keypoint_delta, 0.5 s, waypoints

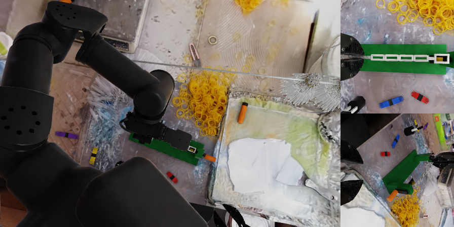R 163 1118 -136, -48 58 66, 81 0 59, 29. L -71 1099 115, -3 100 2, -36 1 -93, 6. Camera 1229, 0 99 16, 100 0 0

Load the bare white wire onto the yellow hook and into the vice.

R500500500496500498504500503 L509506498485499511481499500
